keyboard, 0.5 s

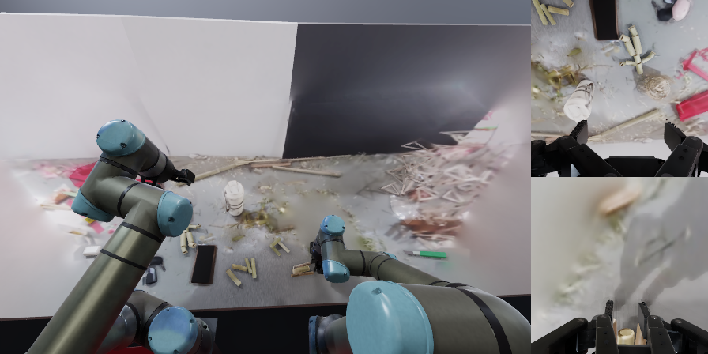R 241 940 405, 0 100 0, 22 0 -98, 31. L -273 545 504, 1 89 46, -100 -2 5, 88. Camera 962, 2 71 70, 100 -3 0

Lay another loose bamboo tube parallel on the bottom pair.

R> a23 f2 s5
